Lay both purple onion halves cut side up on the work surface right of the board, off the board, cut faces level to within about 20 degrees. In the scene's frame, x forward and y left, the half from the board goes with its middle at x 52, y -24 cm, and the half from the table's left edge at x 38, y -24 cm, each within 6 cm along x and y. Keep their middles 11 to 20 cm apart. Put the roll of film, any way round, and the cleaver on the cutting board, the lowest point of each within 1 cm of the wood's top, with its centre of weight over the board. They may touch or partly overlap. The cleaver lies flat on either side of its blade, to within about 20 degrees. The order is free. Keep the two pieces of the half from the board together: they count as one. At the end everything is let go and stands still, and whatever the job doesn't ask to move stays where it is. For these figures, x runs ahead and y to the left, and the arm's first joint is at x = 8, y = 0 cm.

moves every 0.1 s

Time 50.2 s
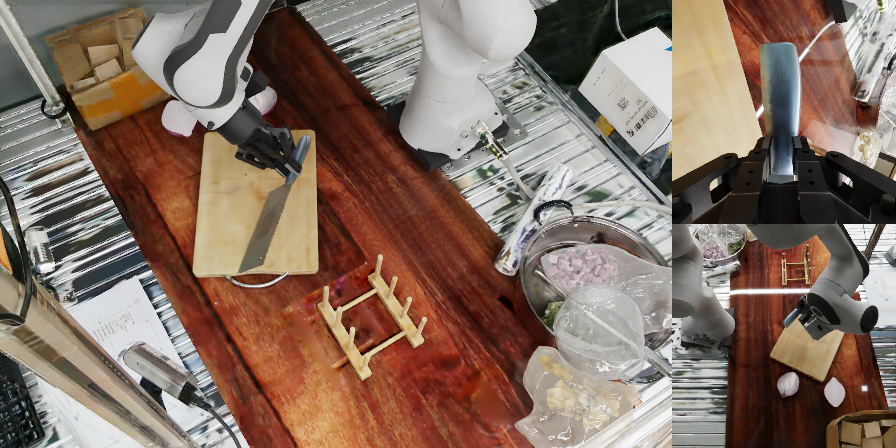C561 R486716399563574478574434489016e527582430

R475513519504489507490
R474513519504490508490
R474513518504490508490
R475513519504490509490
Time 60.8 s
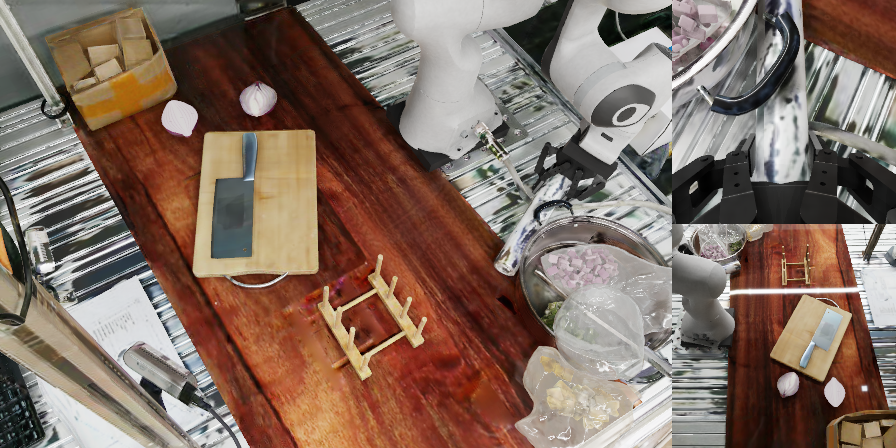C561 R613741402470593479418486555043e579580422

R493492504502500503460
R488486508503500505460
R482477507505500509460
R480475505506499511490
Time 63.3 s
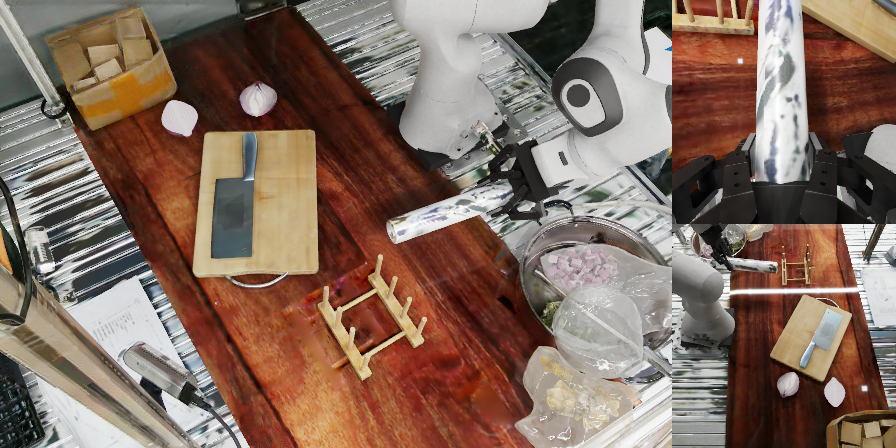C561 R572716384448585511468469589042e570575452

R469504496497518503490
R469504497497519503490
R468504498498519503490
R468504499498519503490
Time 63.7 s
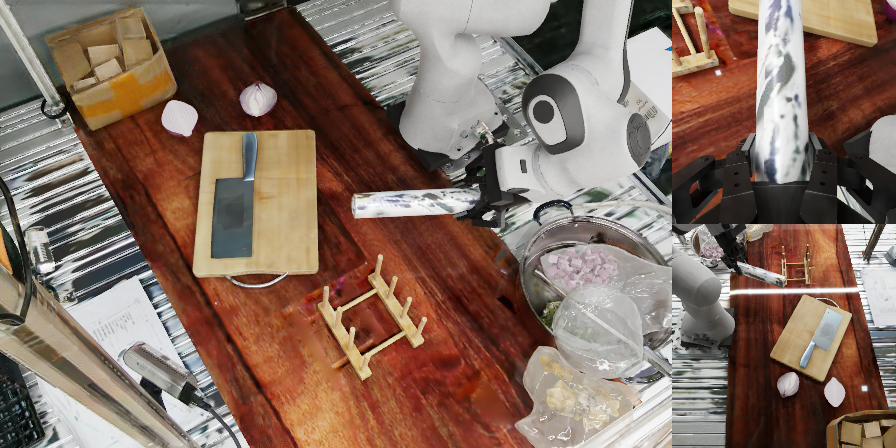C561 R559717384450584522496472596042e569575446

R468503498497519503490
R468504499497518503490
R468504500497518503490
R467505501497519503490
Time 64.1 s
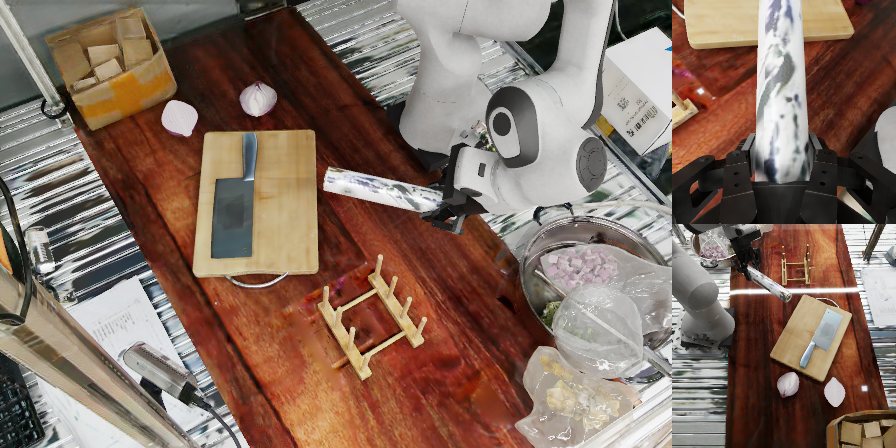C561 R546719384454583532524477594042e567575440

R467504500497519503490
R467504501497519503490
R468504501497518502490
R467504502497518502490
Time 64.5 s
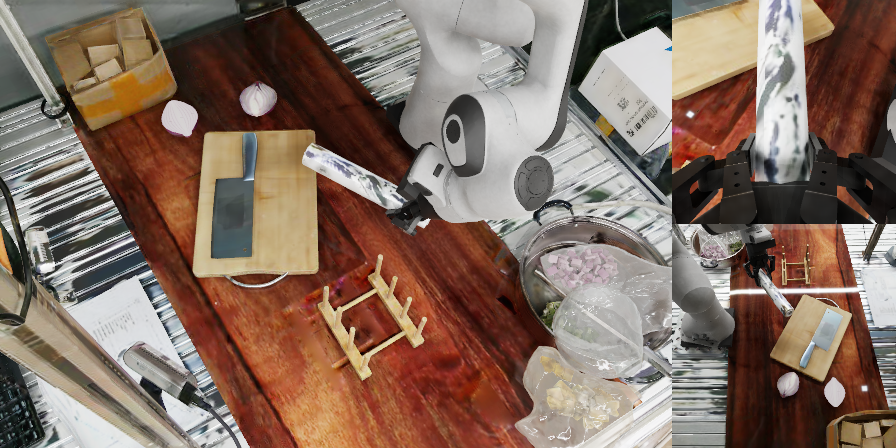C561 R533720385462583541551482584042e562575434

R467505502497519503490
R467505502498519503490
R468505501498518503490
R467504501497518503490
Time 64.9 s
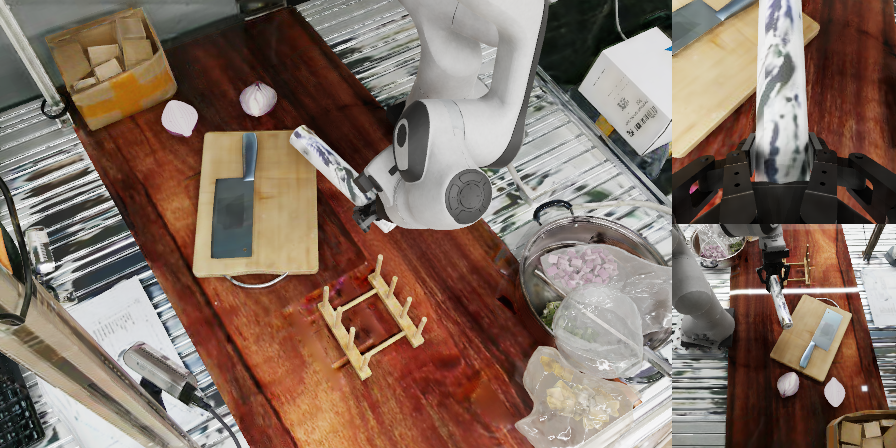C561 R520722386471583547574488567042e555576428

R467503502497519503490
R467504503497519502490
R467505503498518502490
R468505502497518502490
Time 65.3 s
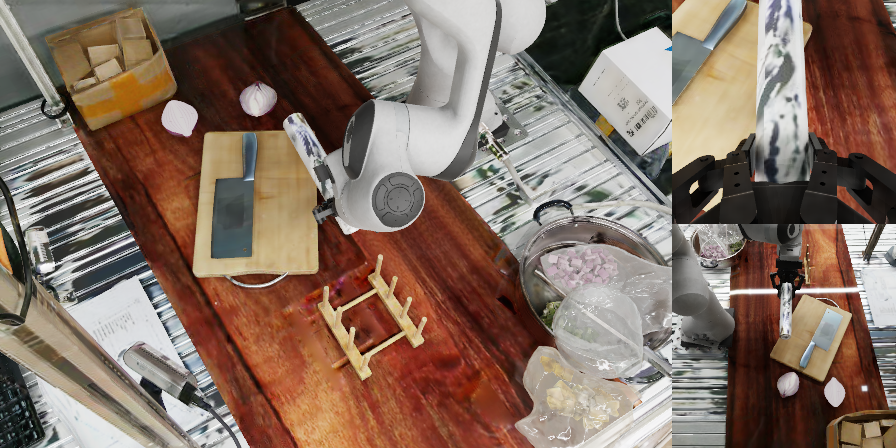C561 R506724388482585550590494544042e548577425

R468505502497519503490
R468504502497519502490
R468506502498519502490
R472510501498516502490
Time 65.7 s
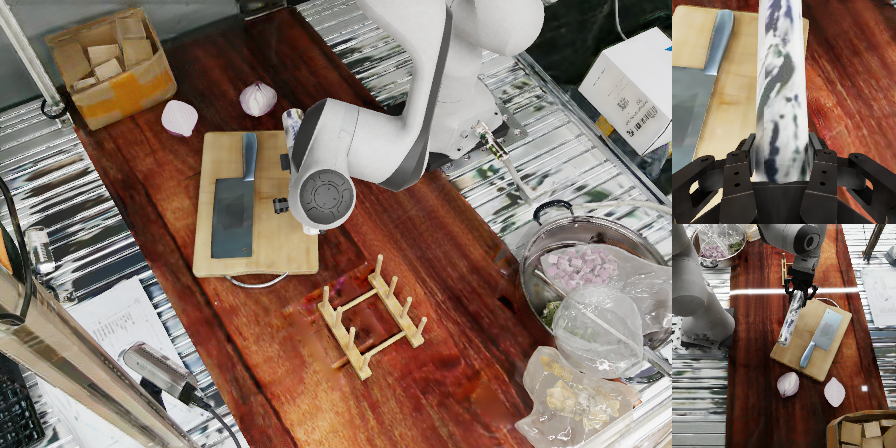C561 R493726389492586550599499517042e540580421

R474513501498513502490
R481516501498510501490
R485515500499507500490
R491510499500503500490
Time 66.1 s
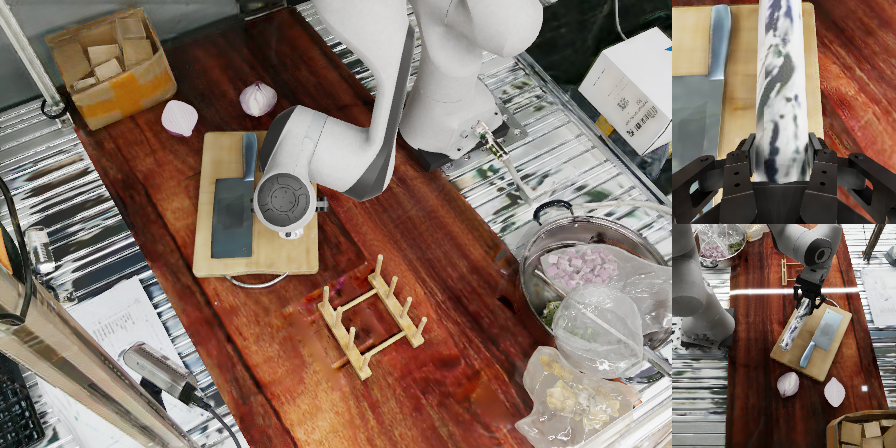C561 R485732389498587549600500504042e532583417

R495509499
R496509500500501500490
R495510501
R495508501
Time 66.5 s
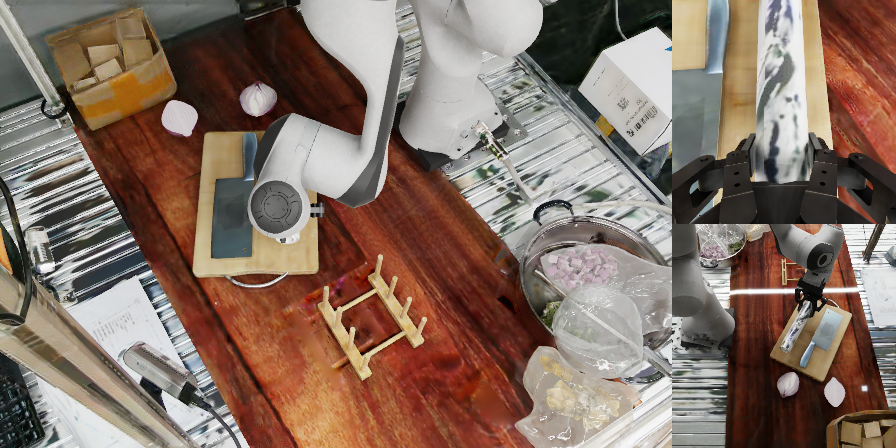C561 R484736389499587549600500503042e529586414

R496505500
R497506501
R496508501
R496508501
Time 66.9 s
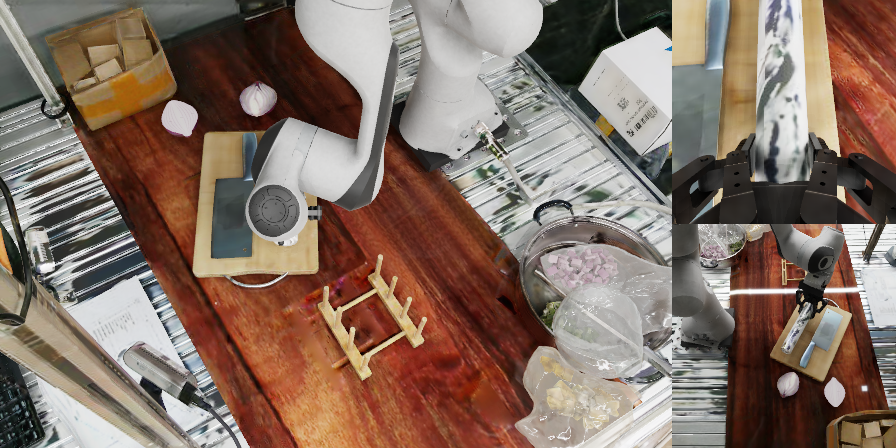C561 R483738389499587549600500503042e528587413

R497504500
R498501500500500501524
R499500501500500501524
R500500501500500500524
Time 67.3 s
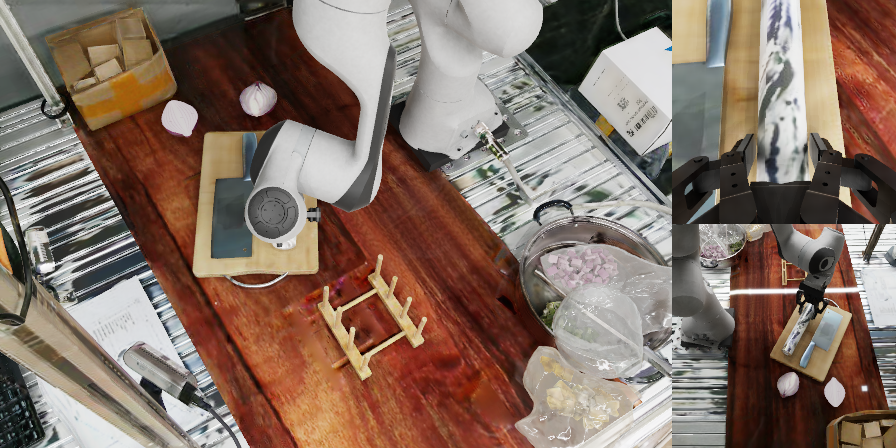C561 R482739389498587548600501502053e527588412

R500500501500500500518
R500500501500500500508
hold
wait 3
R500489494500500500505
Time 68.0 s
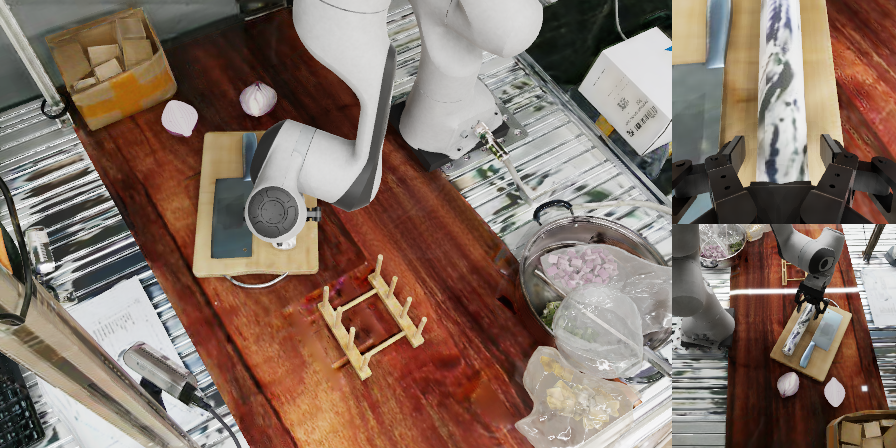C561 R482739389498587548600501502067e528587413

R501478488500500500505
R502458484500500500511
R502449484501500499507
R501445490501500499510
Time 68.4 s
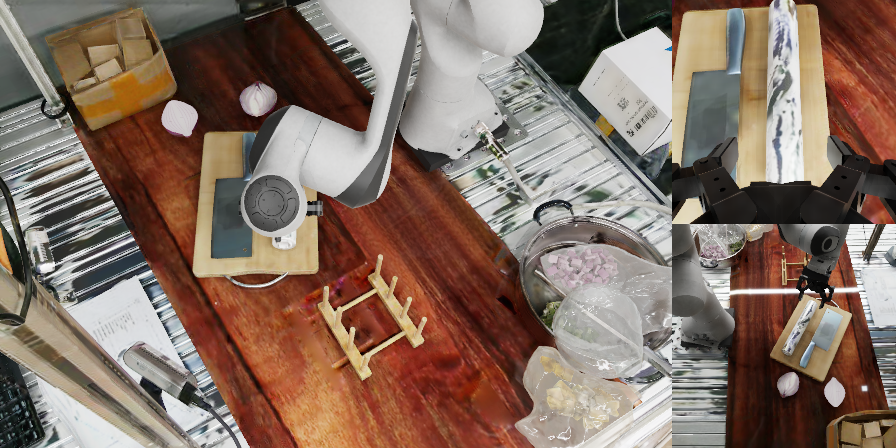C561 R482722383497587548600501503079e536582419

R501447494501501499505
R502460497500501499506
R502470498
R501488499
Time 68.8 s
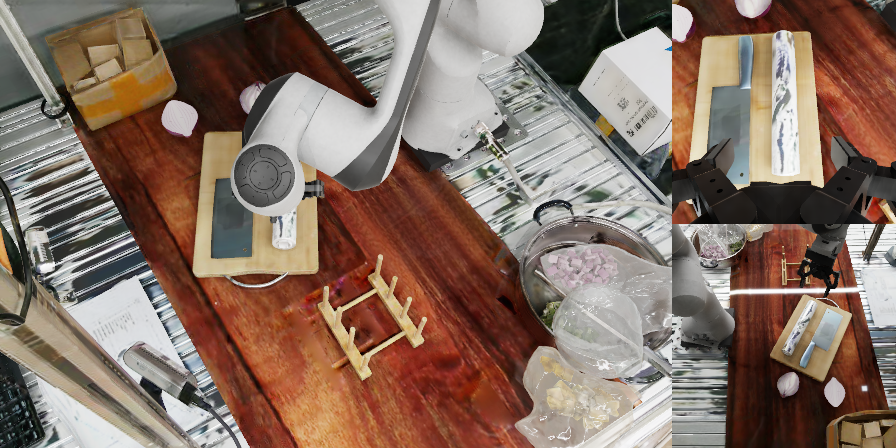C561 R482706382498588548600501502085e543578426

R501497500
R501502499
hold
hold
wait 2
